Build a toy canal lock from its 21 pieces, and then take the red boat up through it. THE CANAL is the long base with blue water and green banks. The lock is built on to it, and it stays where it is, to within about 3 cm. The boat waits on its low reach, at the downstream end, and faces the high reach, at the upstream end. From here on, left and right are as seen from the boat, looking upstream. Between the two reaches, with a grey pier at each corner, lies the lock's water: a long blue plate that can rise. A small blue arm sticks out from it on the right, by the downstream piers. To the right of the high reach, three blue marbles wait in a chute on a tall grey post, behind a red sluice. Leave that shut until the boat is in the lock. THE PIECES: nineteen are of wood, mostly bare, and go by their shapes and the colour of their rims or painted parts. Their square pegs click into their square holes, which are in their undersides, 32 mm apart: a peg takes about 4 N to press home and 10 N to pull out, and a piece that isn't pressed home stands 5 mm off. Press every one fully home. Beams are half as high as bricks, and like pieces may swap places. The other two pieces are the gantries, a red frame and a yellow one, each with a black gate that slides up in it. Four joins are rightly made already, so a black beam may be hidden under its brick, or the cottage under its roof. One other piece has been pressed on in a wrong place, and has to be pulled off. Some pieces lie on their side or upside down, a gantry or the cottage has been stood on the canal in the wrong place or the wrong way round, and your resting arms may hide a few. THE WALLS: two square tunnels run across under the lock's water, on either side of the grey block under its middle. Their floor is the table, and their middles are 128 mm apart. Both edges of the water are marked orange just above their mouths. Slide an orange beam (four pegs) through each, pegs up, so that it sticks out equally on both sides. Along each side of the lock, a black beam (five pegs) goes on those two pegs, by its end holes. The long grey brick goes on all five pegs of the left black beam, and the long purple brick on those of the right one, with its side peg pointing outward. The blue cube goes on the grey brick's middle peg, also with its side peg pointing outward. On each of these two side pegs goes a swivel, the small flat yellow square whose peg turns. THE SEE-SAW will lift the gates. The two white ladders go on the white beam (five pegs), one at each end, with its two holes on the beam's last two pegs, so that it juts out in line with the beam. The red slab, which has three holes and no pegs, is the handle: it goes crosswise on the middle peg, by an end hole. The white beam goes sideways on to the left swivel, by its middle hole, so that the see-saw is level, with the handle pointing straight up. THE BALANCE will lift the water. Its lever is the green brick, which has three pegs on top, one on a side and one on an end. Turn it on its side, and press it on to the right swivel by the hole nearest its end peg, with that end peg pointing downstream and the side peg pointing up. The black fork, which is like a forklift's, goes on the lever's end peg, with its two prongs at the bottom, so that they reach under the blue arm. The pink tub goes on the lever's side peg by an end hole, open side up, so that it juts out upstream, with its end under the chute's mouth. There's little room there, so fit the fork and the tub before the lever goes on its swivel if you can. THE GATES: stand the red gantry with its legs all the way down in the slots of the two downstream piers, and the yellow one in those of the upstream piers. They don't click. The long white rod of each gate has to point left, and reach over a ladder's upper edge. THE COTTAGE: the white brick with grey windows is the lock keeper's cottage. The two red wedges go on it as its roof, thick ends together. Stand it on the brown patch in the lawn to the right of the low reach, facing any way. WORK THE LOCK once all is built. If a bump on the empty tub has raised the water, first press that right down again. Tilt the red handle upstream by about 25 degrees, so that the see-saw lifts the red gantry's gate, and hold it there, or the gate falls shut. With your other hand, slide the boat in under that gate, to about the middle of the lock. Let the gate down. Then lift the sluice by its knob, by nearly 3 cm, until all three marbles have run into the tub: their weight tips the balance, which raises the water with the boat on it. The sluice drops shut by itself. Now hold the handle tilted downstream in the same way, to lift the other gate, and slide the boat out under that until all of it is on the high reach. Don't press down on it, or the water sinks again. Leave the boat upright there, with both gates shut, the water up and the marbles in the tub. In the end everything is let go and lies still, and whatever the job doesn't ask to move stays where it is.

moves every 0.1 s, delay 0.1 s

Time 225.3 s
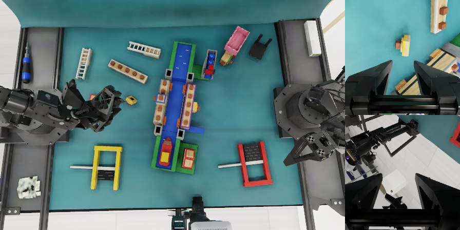C577 R574635251432560457564577505049 L458682301537585536546449573031

L501490467473475490517
L505490464470471488517
L510491465469468486511
L513493468469467485500
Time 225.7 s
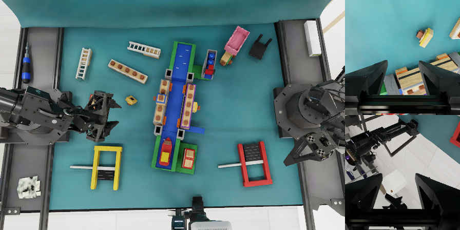C577 R574635251432560457564577505049 L457680289539590519512474596047

L515495471471466485500
L517496473471466485500
L516498474470466487500
L514500475470467489500
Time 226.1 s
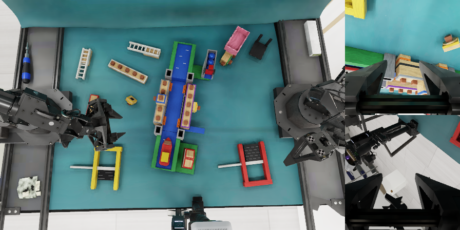C577 R574635251432560457564577505049 L462678279550586506469512594048

L510503476469468492500
L508503475468469494500
L507502475467469496500
L507502474466469497500
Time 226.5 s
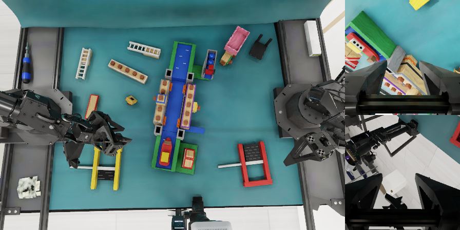C577 R574635251432560457564577505049 L466678270558582494439548563048

L505501473465471499500
L503501472464473500500
L504501471461473502500
L505501469460474504500
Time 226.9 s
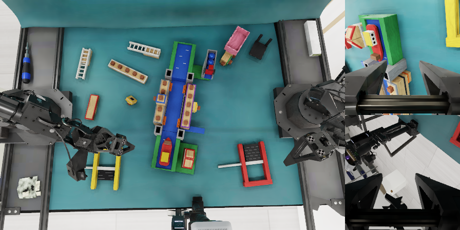C577 R574635251432560457564577505049 L468677260562576481425565513048

L509496474461473503500
L511490479462473501500
L514487490465471499500
L516485498467468499500
